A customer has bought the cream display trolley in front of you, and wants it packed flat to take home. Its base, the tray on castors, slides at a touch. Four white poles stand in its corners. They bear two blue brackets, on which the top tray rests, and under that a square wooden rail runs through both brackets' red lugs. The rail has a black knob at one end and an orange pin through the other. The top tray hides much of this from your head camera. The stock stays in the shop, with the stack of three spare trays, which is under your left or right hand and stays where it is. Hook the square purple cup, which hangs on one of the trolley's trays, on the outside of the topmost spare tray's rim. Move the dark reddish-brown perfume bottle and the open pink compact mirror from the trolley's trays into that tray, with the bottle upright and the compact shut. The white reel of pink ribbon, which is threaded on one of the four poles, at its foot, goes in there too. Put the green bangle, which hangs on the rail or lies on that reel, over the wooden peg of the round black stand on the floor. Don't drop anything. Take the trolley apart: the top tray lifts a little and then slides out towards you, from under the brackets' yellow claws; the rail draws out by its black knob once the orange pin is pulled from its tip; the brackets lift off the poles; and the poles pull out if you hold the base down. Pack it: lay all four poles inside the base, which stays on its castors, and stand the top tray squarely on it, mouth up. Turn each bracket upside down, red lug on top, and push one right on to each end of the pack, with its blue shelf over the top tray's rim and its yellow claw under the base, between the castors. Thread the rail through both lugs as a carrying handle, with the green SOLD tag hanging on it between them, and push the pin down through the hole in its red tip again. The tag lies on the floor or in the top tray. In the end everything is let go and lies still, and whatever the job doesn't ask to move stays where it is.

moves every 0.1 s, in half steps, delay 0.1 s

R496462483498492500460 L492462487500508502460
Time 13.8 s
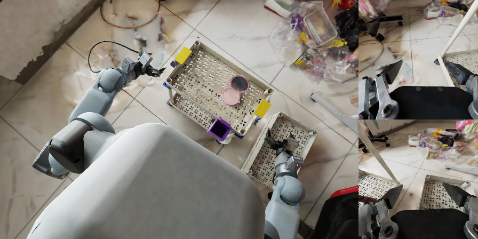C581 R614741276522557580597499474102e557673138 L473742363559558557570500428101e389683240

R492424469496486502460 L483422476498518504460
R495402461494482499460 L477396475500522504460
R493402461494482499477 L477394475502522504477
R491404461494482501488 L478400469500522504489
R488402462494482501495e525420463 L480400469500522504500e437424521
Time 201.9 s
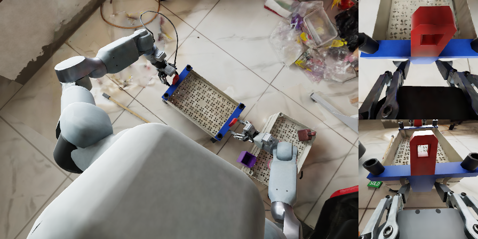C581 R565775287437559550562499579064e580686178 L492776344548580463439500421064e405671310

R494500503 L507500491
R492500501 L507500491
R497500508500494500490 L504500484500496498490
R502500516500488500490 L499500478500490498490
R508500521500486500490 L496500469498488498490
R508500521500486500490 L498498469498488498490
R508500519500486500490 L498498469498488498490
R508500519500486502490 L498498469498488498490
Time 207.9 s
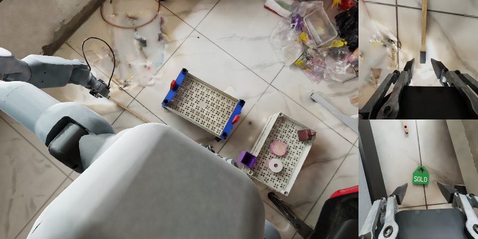C581 R523783250475594524569500573079e561682149 L391783330504600498448500415043e369625300

L487498505
L487498505
L487498505
L487498505
L487498505
L490500503
L494500501
hold
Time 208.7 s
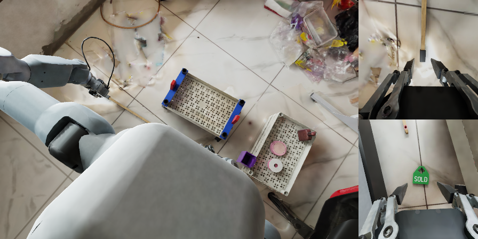C581 R523783250475594524569500573079e559682148 L390783331503600498448500415043e369626300

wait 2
R496522503500508500500 L494520499
R491546507500514500500 L490542499
R488560503498516500500 L496554500
R490560503498516500500e421524505 L500554504
R492546503498510500500e429518504 L501542506
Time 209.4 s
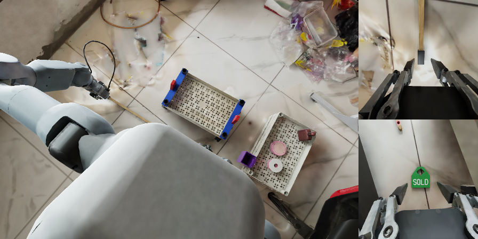C581 R521791252478594527575499566079e552685149 L389791330502600498447499415043e369633298

R492534499498506502500 L502530504
R502520500500502500460 L501516506502500498460
R502510500500500500460 L502508504502500498460
R502504502500500500460e480504502 L502504502502500500469
R502502502500500500465e480504502 L504502502500500500482
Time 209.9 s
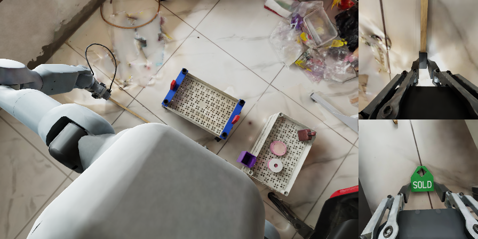C581 R520797253478594527577499564060e544687150 L388796331502600499447500415019e370639296

R502502500500502500465 L504502500500500500482
R502502498500500500465 L502502500500500500482
R502462498 L503466506
R500422498 L502428514498502500490
R501414512508492499490 L504428537496506500490
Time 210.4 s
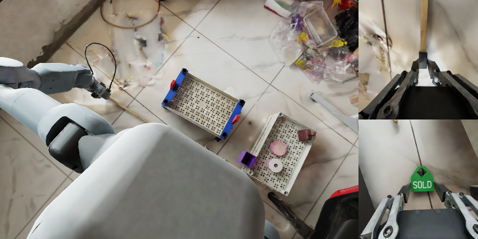C581 R520793252478594526577500564060e542687149 L388792331501600498448499415020e370637297

R498428520514484498490e493484477 L510450554494508499490
R497450522520476498490e490486481 L510462566496506498490
R492460529524474501490 L501462579500506498490
R501468528527472497490 L497462576500506500490
R498466532527472495490 L497464578
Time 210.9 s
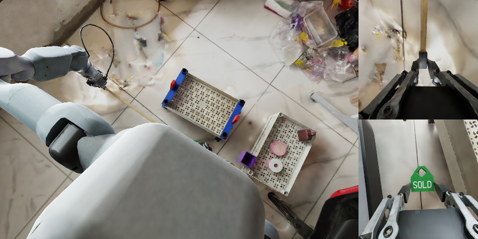C581 R519778257473589537564488576060e545683144 L387780343501600493442494419020e370631300

R494462534527472495490 L499466578502502498490
R492460535529472495490 L495466576504504498490
R493458537529472495490 L493466576
R492460535529472495490 L493468576504502498490
R491458539531472496490 L493470578
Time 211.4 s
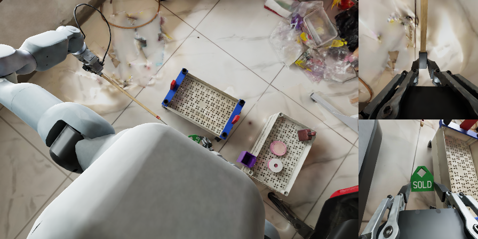C581 R517769266465579550543466584060e553680143 L385772359500600493439495421020e372634301

R489458539529472493490 L491468577
R489458541529474493490 L491470577506498499490
R487456541531474494490 L491470577508496499490
R487458539531474494490 L497468574506494497490
R487462539529474493490 L503468575504492497490e530538520
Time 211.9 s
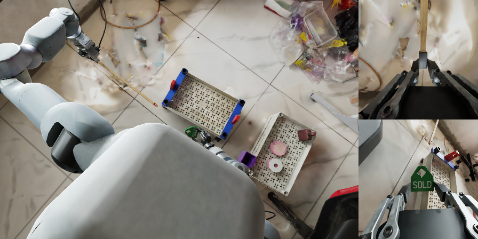C581 R514758276455566560520442579060e561679146 L381765376500600496440497420020e376640304

R489462541529476491490 L515464574504490497490e533536524
R489462541529476491490 L528462572505486495490
R485462540529476491490 L538458565503484494490
R487464541531476492490 L543458560503484494490
R487464541531474492490 L532474538502490496490
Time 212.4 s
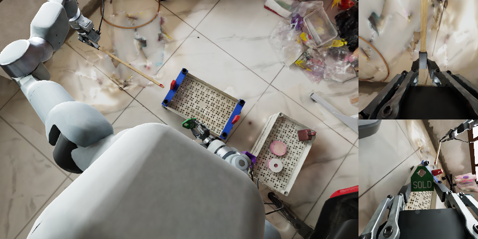C581 R510748285445553565499422562060e567681151 L386757391502600497448498415020e383647310

R489468541529474491490 L514488518
R489468543529476489490 L503498504
R487468543529476489490 L505498505
R487468541529476491490e549502558 L504498502
R489470543529476491490e561498566 L504498502
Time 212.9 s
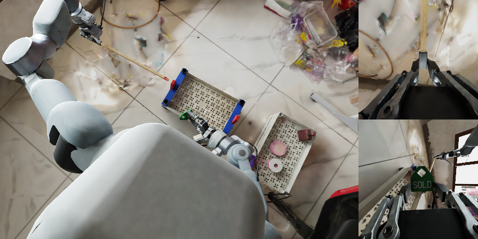C581 R506739295434540564481409537060e572684161 L388755394503600498451499413020e385648312

R491476539530474487490 L504500502
R489474539529474489490 L504498502
R491474543529474491490e545496574 L504498502e498488504
R491476543527474489490e554488583 L504498502e498488504
R495480544528474487490 L502498504
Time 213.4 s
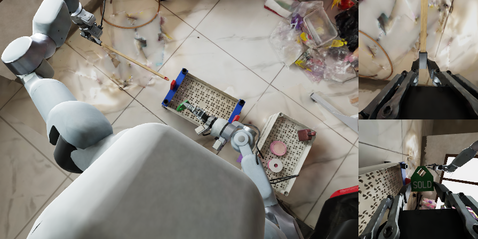C581 R502732305423529557468405506060e583684178 L388755394503600498451499413020e385647312

R493478543529474489490 L503498504
R493478543529474489490e538482587 L505498507
R495480544527474489490e543474594 L505498505
R497480544528474487490 L505498505
R496480546527474489490 L506498503
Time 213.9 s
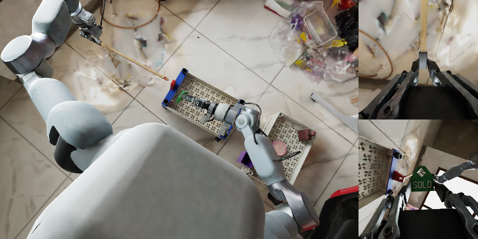C581 R500726314414524544462412473060e591681198 L388755394503600498451499413020e385647312

R498480546525476491490 L506498503
R503484543521480490490e520466583 L506498503
R502486534517484492490e520464571 L505498505
R502496516509490495490 L503498504
R501498512508492497490 L504500502
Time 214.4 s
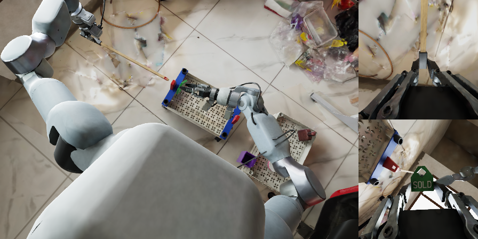C581 R499721323408523533463422450060e594676217 L388755394503600498451499413020e385646312

R501496512508492497490 L504500502e498490504
R502490520508492497490 L504500502e498488504
R502490518508492497490e508478537 L500498504
R502494516508492497490e508476535 L500496504
R502494514509492495490 L502498504
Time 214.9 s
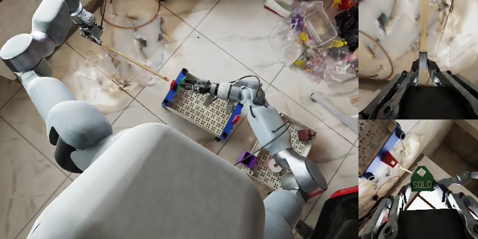C581 R498720326407523527465426442060e594673224 L388755394503600498450499413020e385645313

R503494512506494497490
R501496508
R502500504 L502498502
L502498502
hold
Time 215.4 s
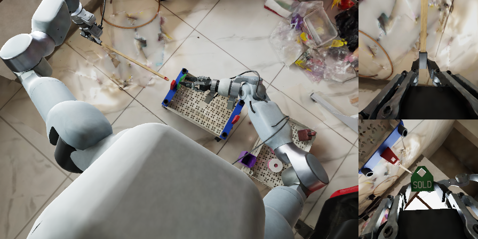C581 R498719328406523525466429439060e595671228 L388755394503600498451500413020e385645313

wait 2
L509500495
L517500490
L520502484500502498490
L522502485
L520500484
L526500485
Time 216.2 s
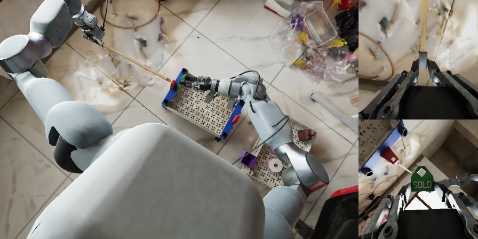C581 R498719328406523525466429439060e595671228 L392755392504600498451500413020e382643311

L528500485
L528500485
L526500487
L522500489
L517500490
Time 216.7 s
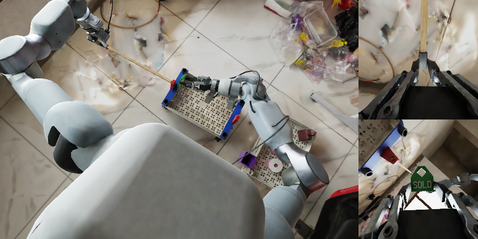C581 R498719328406523525466429439060e595671228 L398755389504600498451500413020e380642309

L511500495
L511500495
L511500493
L515500492
L513500493
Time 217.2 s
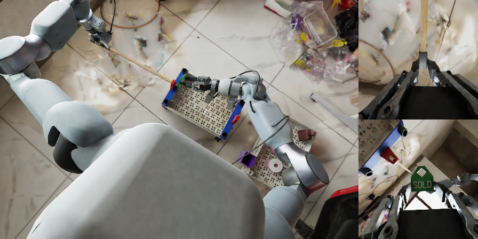C581 R498719328406523525466429439060e595671228 L400755387504600498451500413020e379641309

L508500497
hold
hold
hold
R505526505 L504500498
R509550509 L506500497
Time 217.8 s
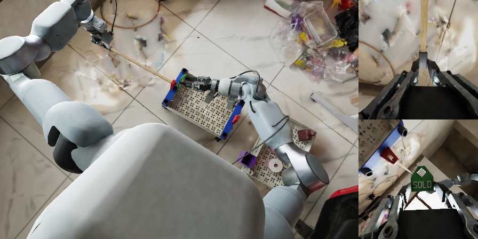C581 R499720328406523525466429438060e594671229 L402755386504600498450500413020e379641309

R513570512 L508500497
R511572509 L508500497
R511574509 L508500497
R513572510498500498490 L509500495
R513572510 L508500497
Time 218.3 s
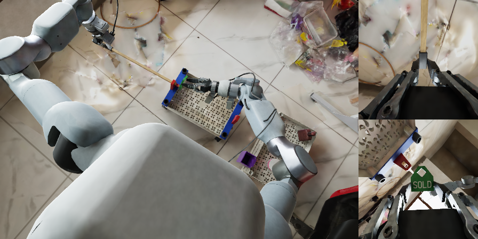C581 R501734331406523525467429438060e588674234 L403755386504600498450500413020e379641309

R515572512 L508500497
R511560507 L508502497
R509546505 L509502495
R506524501 L517502490
R500510498 L526500485
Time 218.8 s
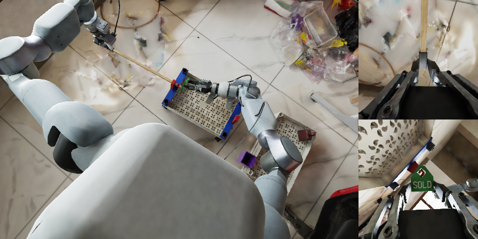C581 R503747334406524525466429438060e580677241 L405755385504600498451500413020e379641308

R498504498 L532500482
R498504498 L532500482
R498504498 L546502473
R496502498 L557502465
R496502498 L561502463
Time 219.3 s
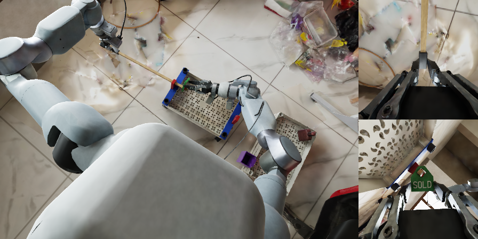C581 R504748334406524525466429438060e579677241 L414755380504600499451501413020e378640308

R496502498 L539502475
R496502498 L531500480
R496502498 L529502479
R496502498 L531502480
R498502498 L524502483
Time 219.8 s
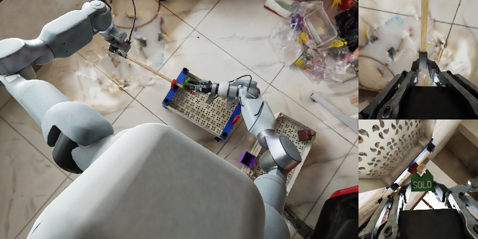C581 R504748334406524525466429438060e579677241 L423754375504600499451501413020e377639307

L520502484
L518504486
Re506492503 L518504488
Re506492503 L516504488
L515502490
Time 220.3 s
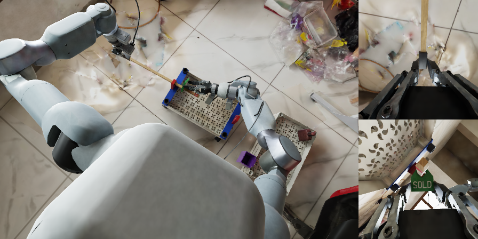C581 R503748333406524525466429438060e579677242 L428754373504600499451501413020e378640307

L513502490
L509502493
L504502497
L500504496
L500502498
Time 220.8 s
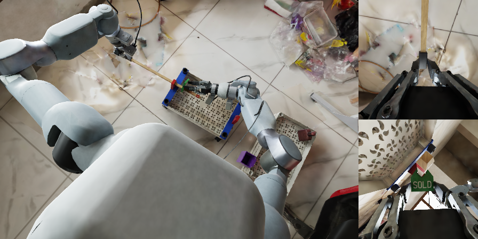C581 R503748333406524524466429438060e579676242 L430755371504600499451501413020e378640307

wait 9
R500500500500500500523
R500500500500500500523
R500500500500500500521
R500500500500500500507
hold
